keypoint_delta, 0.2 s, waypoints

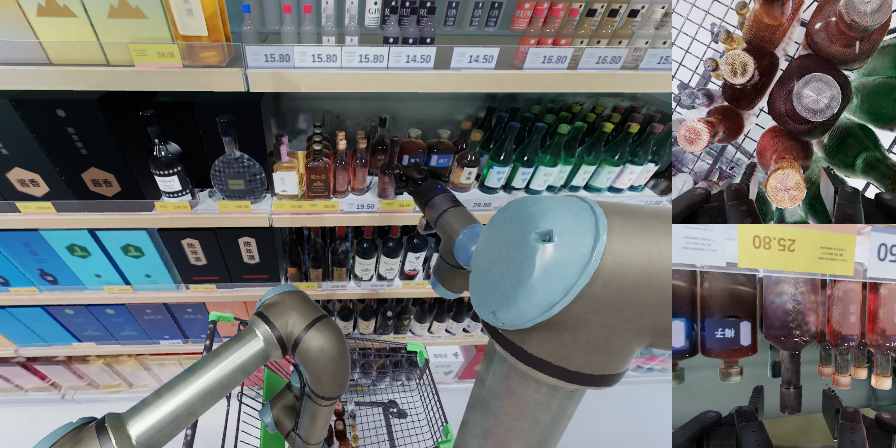R 186 398 675, -26 1 97, -97 0 -26, 51. L -55 1258 385, 10 99 1, -82 9 -57, 54. Camera 1871, 1 66 75, 100 -1 0

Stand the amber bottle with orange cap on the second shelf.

R500500500496500499504500501 L502500502535496524466504476
